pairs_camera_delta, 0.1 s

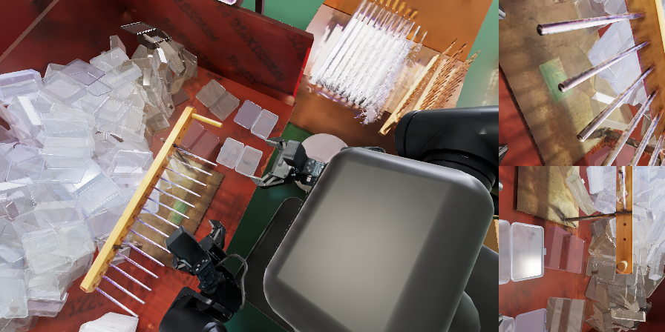R 16 -21 760, -84 -24 48, 40 -88 25, 106. L -144 183 698, -45 -28 85, 73 -66 17, 106. Camera 798, 0 -27 -96

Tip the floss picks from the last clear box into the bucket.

R: position x=+8 y=+1 z=-10 rotation rx=+0.0 ry=+0.3 rz=-0.2 grip=+1 | L: position x=+0 y=+0 z=+0 rotation rx=-0.1 ry=-0.1 rz=+0.0 grip=+1
